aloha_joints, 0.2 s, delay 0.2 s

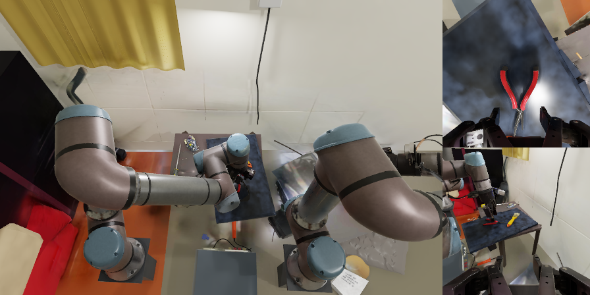R joints 15 -93 110 -58 -61 24, 316 -520 257, 30 75 -59, 93 -37 -1, 50. L joints 22 -75 116 -138 -83 -42, 354 -85 74, 16 -7 -98, 42 91 1, 64. Camera -151 -25 1044, 55 2 -83, 4 -100 0
[0.387, -1.307, 2.031, -2.414, -1.453, -0.734, 0.73, 0.264, -1.626, 1.912, -1.013, -1.063, 0.424, 0.57]

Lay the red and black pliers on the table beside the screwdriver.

[0.389, -1.276, 2.042, -2.456, -1.456, -0.728, 0.74, 0.264, -1.626, 1.911, -1.013, -1.063, 0.424, 0.58]
